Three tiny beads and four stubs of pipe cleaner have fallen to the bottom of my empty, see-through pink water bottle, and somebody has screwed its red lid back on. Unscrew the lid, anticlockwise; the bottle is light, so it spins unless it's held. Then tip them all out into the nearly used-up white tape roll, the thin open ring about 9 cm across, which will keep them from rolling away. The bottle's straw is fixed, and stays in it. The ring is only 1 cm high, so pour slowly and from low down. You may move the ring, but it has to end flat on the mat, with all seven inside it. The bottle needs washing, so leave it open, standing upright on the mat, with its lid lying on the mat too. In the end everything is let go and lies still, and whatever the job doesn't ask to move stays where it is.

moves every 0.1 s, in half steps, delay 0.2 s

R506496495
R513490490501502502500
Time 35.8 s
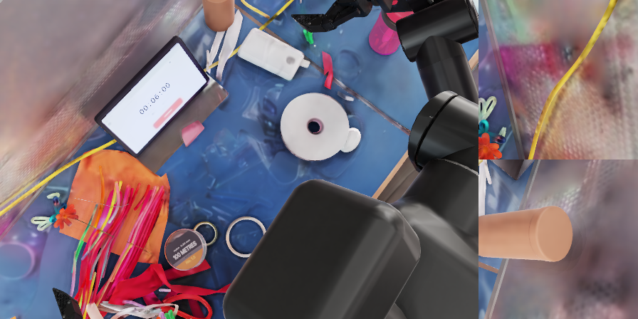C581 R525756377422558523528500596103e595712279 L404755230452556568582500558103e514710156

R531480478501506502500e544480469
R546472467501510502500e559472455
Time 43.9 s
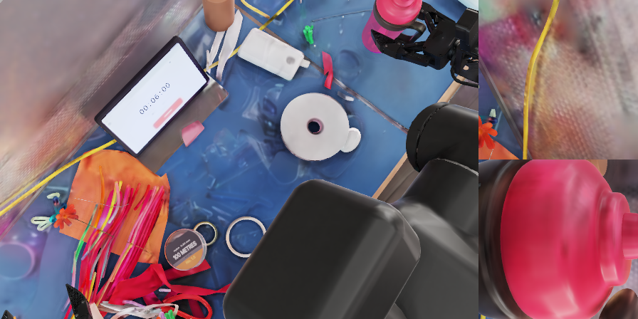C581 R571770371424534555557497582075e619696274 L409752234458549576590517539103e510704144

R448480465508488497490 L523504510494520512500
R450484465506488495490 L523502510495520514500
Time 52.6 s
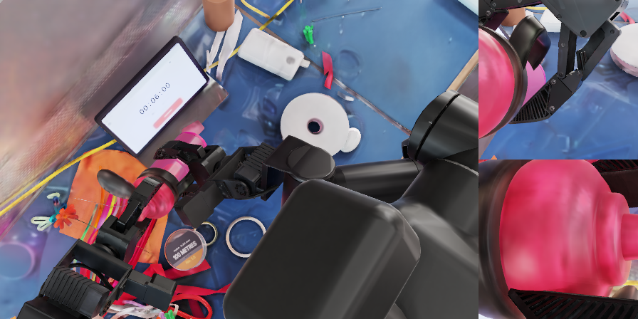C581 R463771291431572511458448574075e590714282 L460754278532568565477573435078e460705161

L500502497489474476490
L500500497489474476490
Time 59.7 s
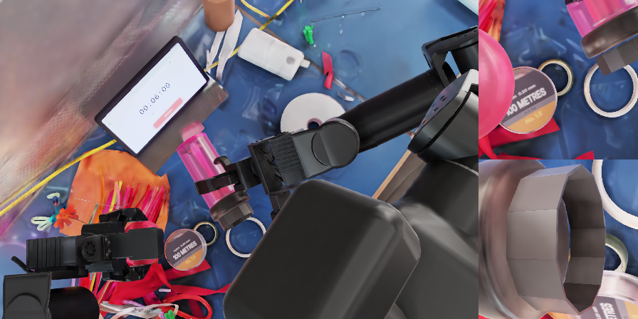C581 R483788288439579496428443460075e595699317 L456763255531595507509504400078e444694165

hold
hold
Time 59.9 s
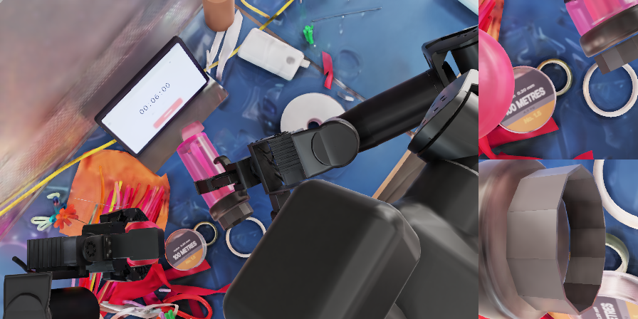C581 R483788288439579496428443460075e595699317 L456763255531595507509504400078e444694165

hold
R500500497503500500490
R501498494504500502490
R501498489506500505490
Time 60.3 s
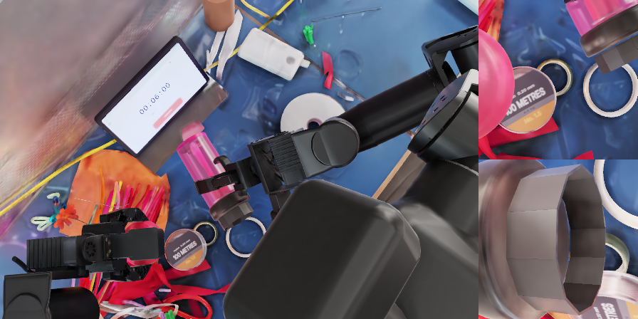C581 R483788288439579497429443459075e595699317 L456763255531595507509504400078e444694165

R502500483509500505490
R506502478510500507490
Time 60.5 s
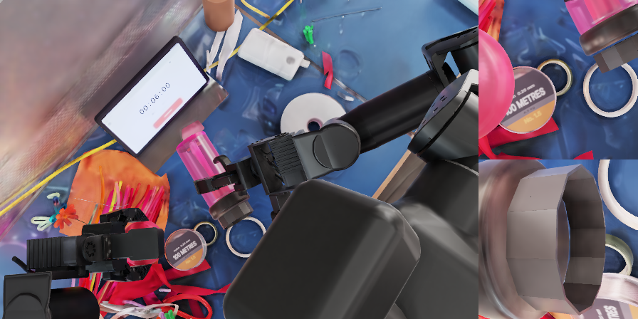C581 R483788288437578499430443457075e595699316 L456763255531595507509504400078e444694165

R505500481512500509490
R508504484510500507490
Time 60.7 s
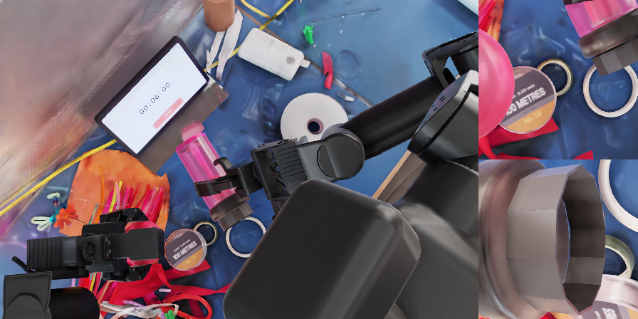C581 R482787287435576503432443454075e596700315 L456763255531595507509504400078e444694165

R507504487510500507490
R507502490510502507490
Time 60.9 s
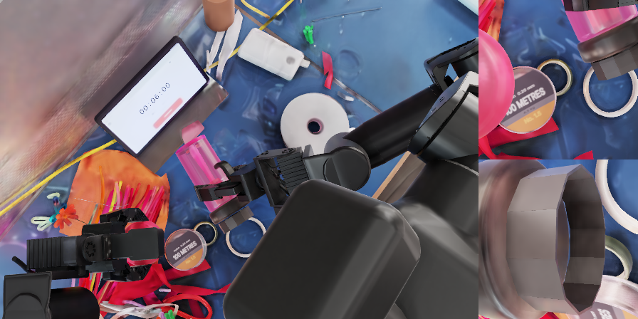C581 R483787286432573506434443451075e597701313 L456763255531595507509504400078e444694165

R507500490509502505490
R507500490508500504490
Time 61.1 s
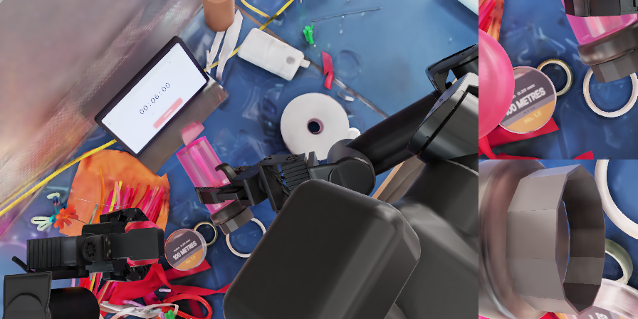C581 R483787286430571510435443449075e597701311 L456763255531595507509504400078e444694165

R505498491508500504490
R507498492506500505490
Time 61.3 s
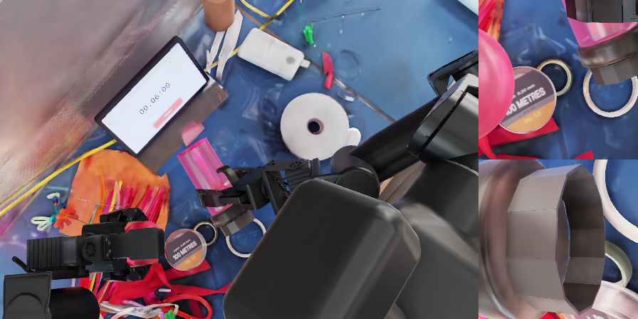C581 R483787285429569512437444447075e598702310 L456763255531595507509504400078e444694165

R505500491506500505490
R507500492505502504490
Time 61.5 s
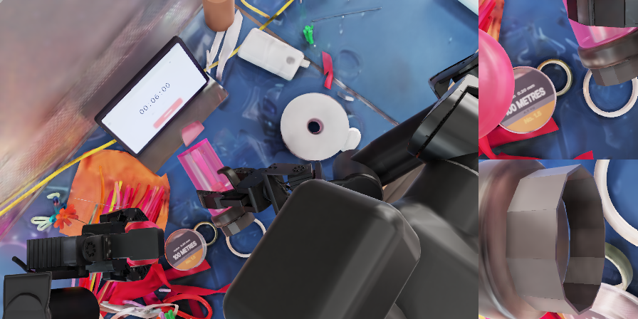C581 R483786285427567514438444445075e598702308 L456763255531595507509504400078e444694165

R505500491504502502490
R505500494504500502490
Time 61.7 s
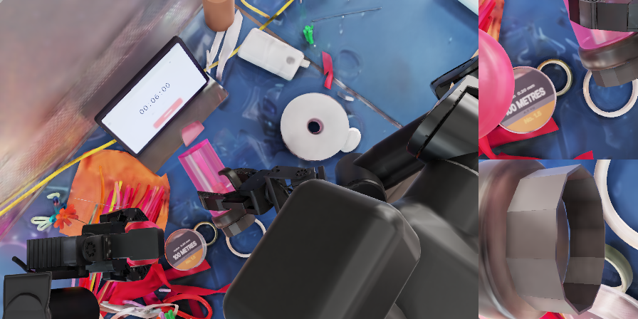C581 R484786285426565516439445444075e599703307 L456763255531595507509504400078e444694165

R505498494504500502490
R505498494505502504490
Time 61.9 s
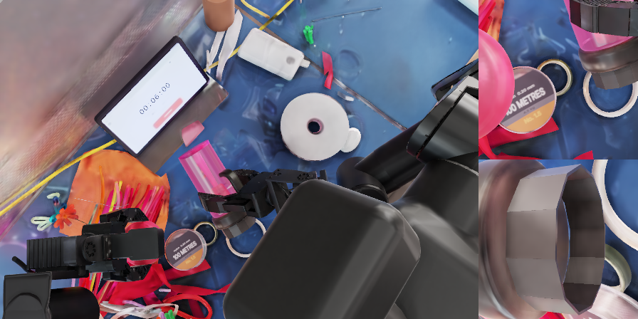C581 R484786284426564517439445442075e599703307 L456763255531595507509504400078e444694165

R504498492
R505500491502500503490
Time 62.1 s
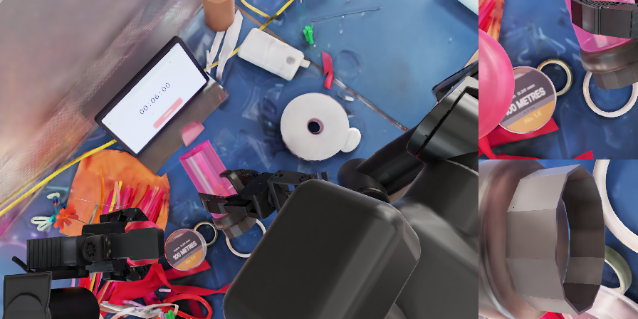C581 R484785284424563519440446441075e599703306 L456763255531595507509504400078e444694165

R504498495505500504490
R505500494504500502490
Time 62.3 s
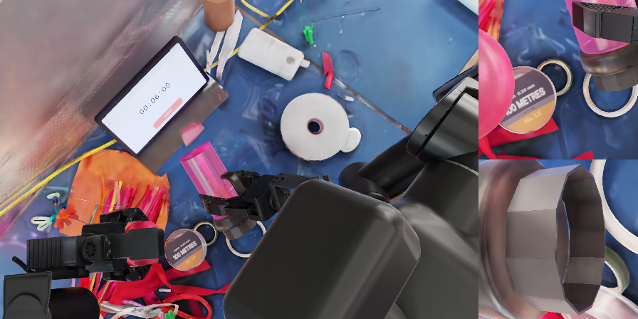C581 R484785284424561520441446440075e599704305 L456763255531595507509504400078e444694165

R504498492504502502490
R504498495504502502490
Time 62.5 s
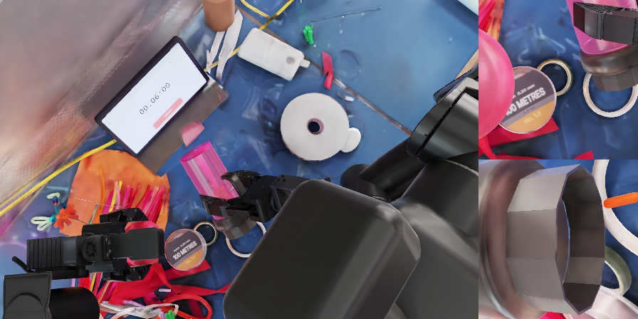C581 R484785284423560521441447439075e599704304 L456763255531595507509504400078e444694165

R504498492502500503490
R504498495502500503490
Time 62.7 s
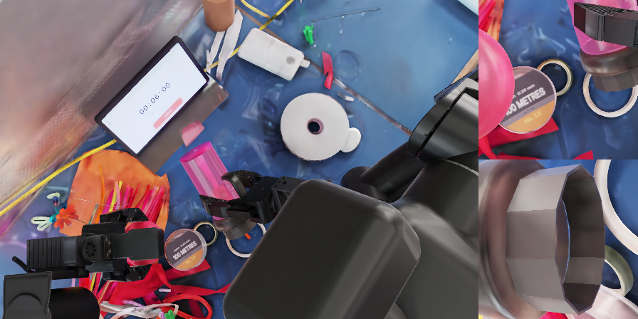C581 R485784283423559522442447438075e600704304 L456763255531595507509504400078e444694165

R505498494504500502490
R507496492505500504490
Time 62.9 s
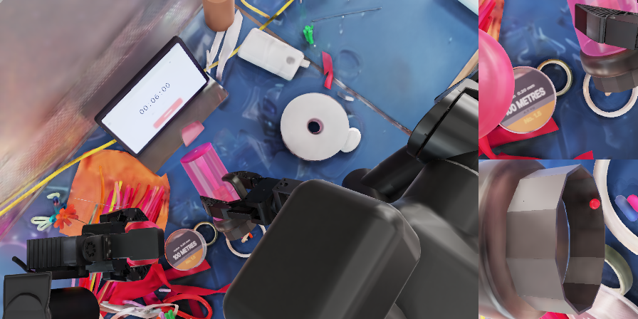C581 R485784283422558523442447437075e600704303 L456763255531595507509504400078e444694165

R505496491506502505490
R507496490509502505490
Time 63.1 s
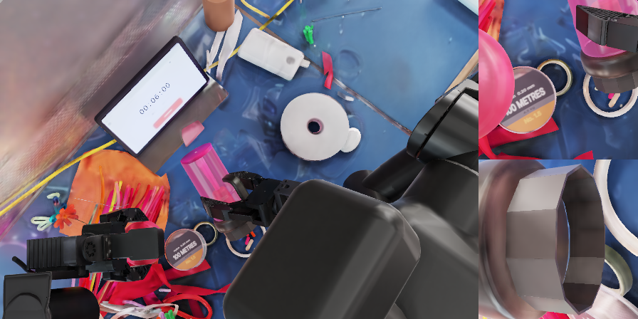C581 R485783283421556524443448436075e600705302 L456763255531595507509504400078e444694165

R507494490509500505490
R507496490506500505490
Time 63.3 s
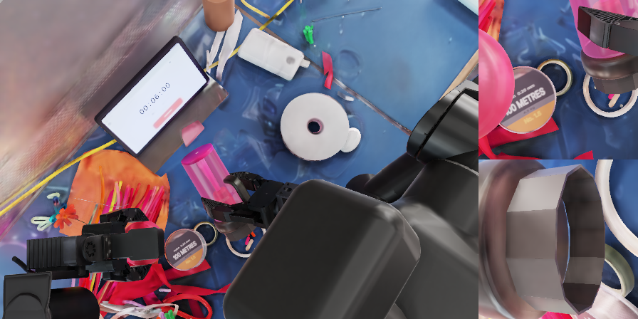C581 R485782282420553527445449434075e600705301 L456763255531595507509504400078e444694165

R507496492505502504490
R505498491504502502490
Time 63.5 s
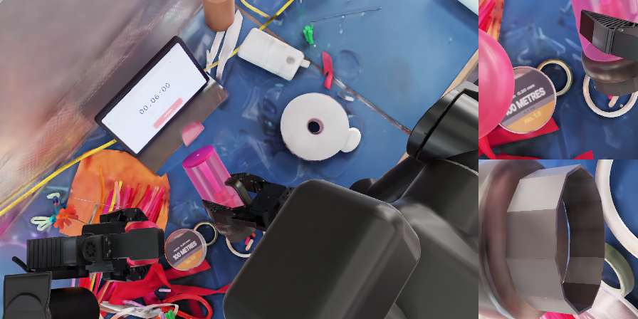C581 R485781282418550528446450432075e600706299 L456763255531595507509504400078e444694165

R505500494
R504502495
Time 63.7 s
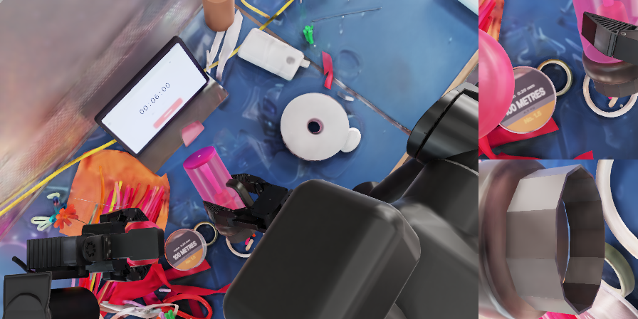C581 R486781281418549530446451432075e600706298 L456763255531595507509504400078e444694165

R503500498
hold
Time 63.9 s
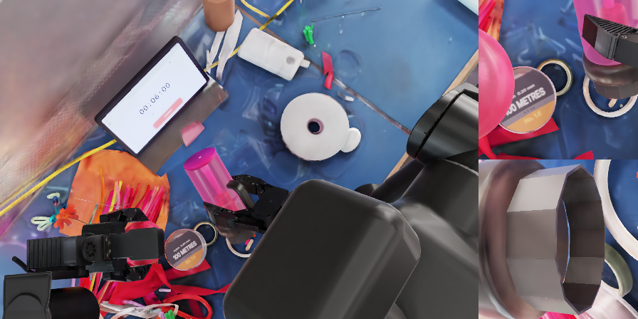C581 R486781281418549530446451432075e600706298 L456763255531595507509504400078e444694165

hold
hold
hold
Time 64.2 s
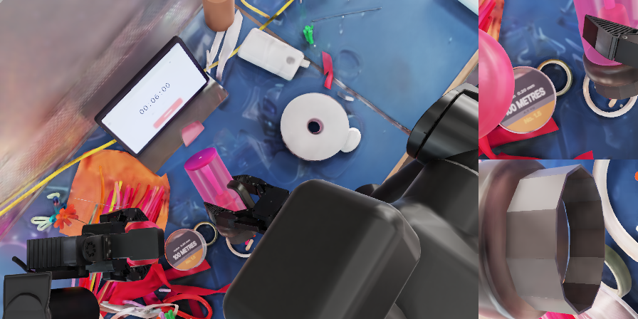C581 R486781281418549530446451432075e600706298 L456763255531595507509504400078e444694165

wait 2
R498500501497500500490
R497500502495500496490
R497498510487500493490
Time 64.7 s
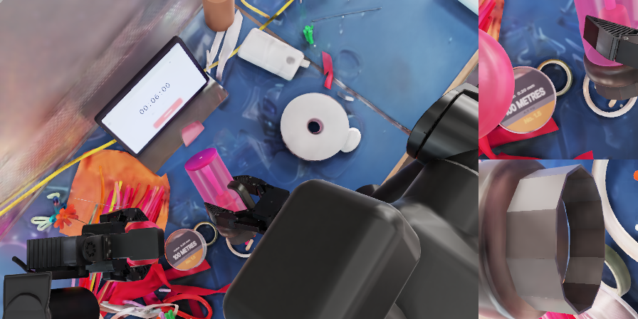C581 R486781281418550530445450433075e601706298 L456763255531595507509504400078e444694165

R493496518478502491490
R492490526472504494490
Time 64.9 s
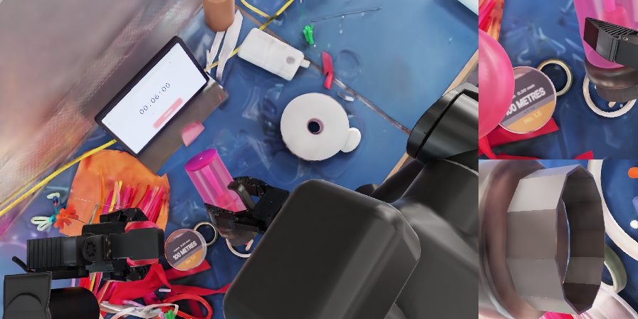C581 R487782280420554527443449435075e601705300 L456763255531595507509504400078e444694165

R495490526468506494490 Le487486500
R500490530466508496490 Le486486501
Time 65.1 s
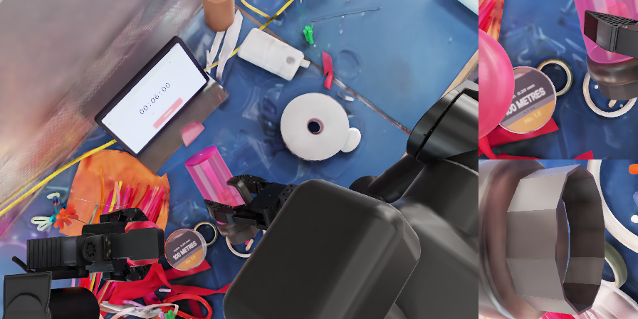C581 R487782282423559522441444442075e602703303 L456763255531595507509504400078e444694165

R503490530466510498490 L494498499
R506490531467510500490
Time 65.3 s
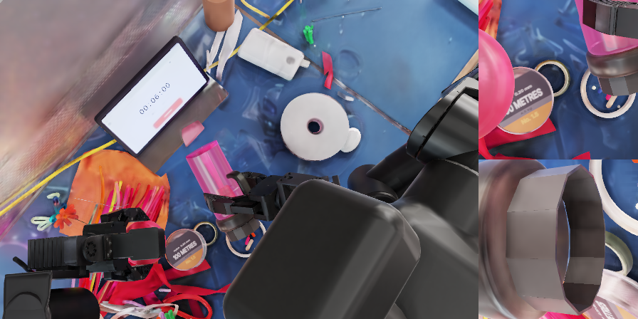C581 R487782284425564516438438452075e603700307 L456763255531595507509504400078e443693165

R506492528466510498490
R508494527468512497490
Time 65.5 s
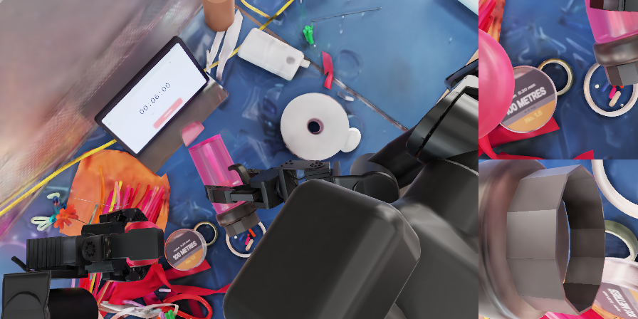C581 R488781287425566511436433463075e604697311 L455762255531595507509504400078e443693165

R506492528466512498490
R508492527466510498490
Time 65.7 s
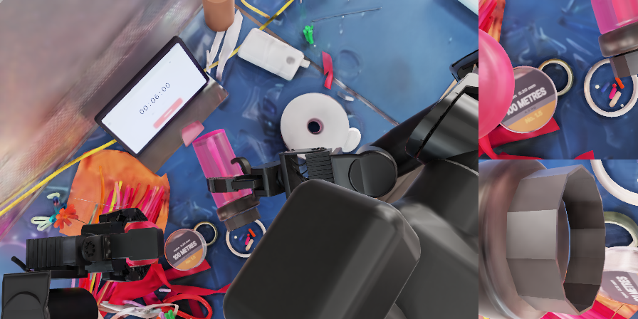C581 R489781289427568505433430475075e605694314 L455762255531595507509504400078e443693165

R509492531469510499490 Le488488501
R508492530466512498490 Le488486501
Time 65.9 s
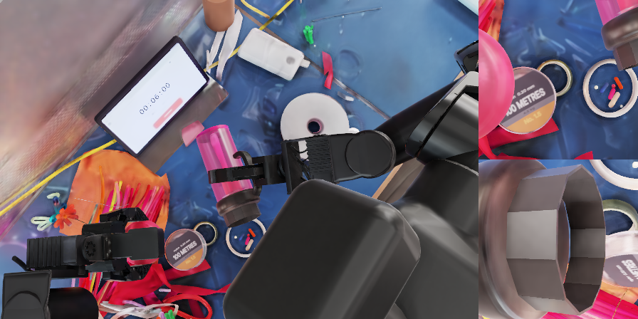C581 R490781291428569499432428488075e606691317 L456762255531595507509504400078e442692165

R508492530466512498490
R507494532466512498490
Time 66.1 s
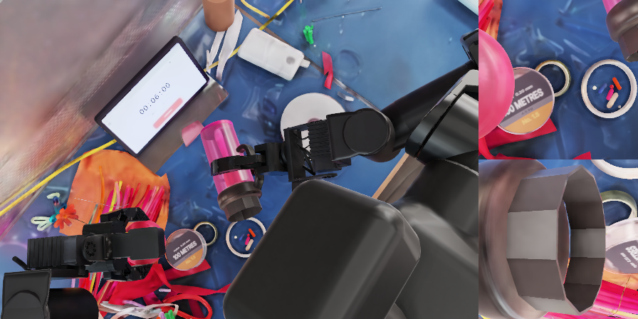C581 R491780293428569492431428501075e607688320 L455762255531595507509504400078e442691165

R507494532466510498490
R505490536469510499490 L506504505500502503490
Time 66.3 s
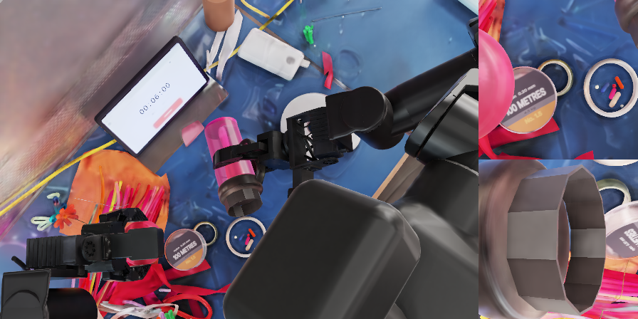C581 R493780295428568486430430514075e607686322 L455762255531595507509504400078e441691165

R505490536469512499490 L511508511499504506490
R506488534466512498490 L524516525500510507490
